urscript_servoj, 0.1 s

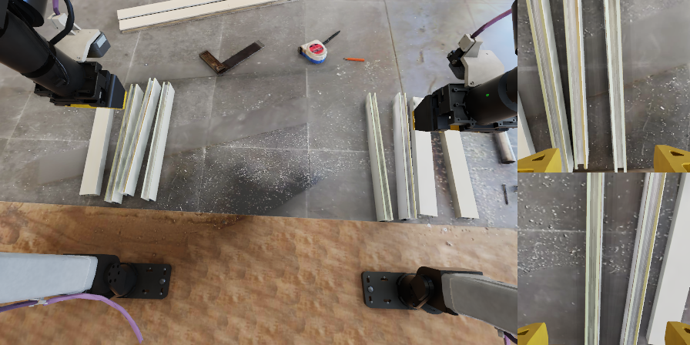R joints 0 83 80 -72 -2 -1, 296 -305 205, 25 3 -97, 2 -100 -3, 55. L joints 1 92 90 -76 1 3, 324 314 211, 20 -2 -98, -3 -100 2, 43. Camera 61 7 573, 34 3 -94, 3 -100 -2
servoj([-0.0034, 1.4547, 1.3897, -1.2553, -0.0364, -0.0163]) # right
rq_move(104) # right
servoj([0.0229, 1.6072, 1.5692, -1.3327, 0.0259, 0.0510]) # left
rq_move(138) # left

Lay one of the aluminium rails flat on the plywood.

servoj([0.0696, 1.6015, 1.2684, -1.0633, 0.0074, 0.0931]) # right
rq_move(107) # right
servoj([-0.0302, 1.8361, 1.5609, -1.2367, 0.0005, -0.0329]) # left
rq_move(139) # left
